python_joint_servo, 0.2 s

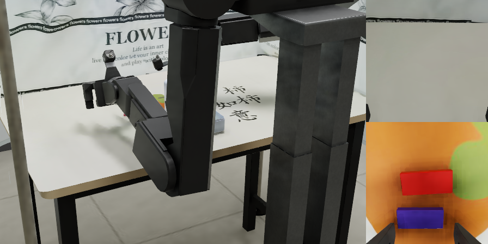R joints -58 16 82 -77 -58 16 75, 436 -1 34, 3 11 -99, 98 -22 0, 50. L joints -4 -6 2 106 5 1 -33, 443 245 77, 93 3 -35, 3 -100 -2, 99. Camera -872 683 601, 81 -42 -41, -46 -89 0
right.servo_j([-1.014, 0.281, 1.433, -1.350, -1.012, 0.272, 1.315])
right.gripper.move(0.050)
left.servo_j([-0.069, -0.102, 0.031, 1.847, 0.082, 0.020, -0.568])
left.gripper.move(0.099)

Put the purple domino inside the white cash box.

right.servo_j([-1.005, 0.281, 1.447, -1.341, -1.005, 0.271, 1.301])
right.gripper.move(0.071)
